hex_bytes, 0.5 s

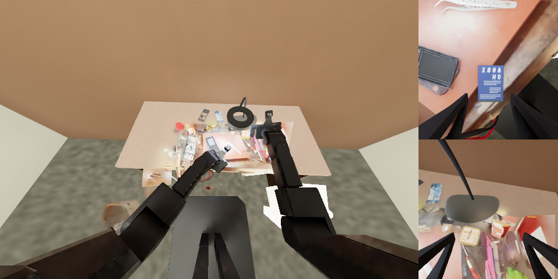R 289 515 386, 7 54 84, 99 -16 2, 99. L 60 643 225, 30 92 26, 65 0 -76, 61. Base. Camera 683, 1 87 50, 100 -1 0

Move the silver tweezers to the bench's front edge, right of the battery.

6AB6D08309A96E96C83FD63C7405BD8AD7F767E632800800800
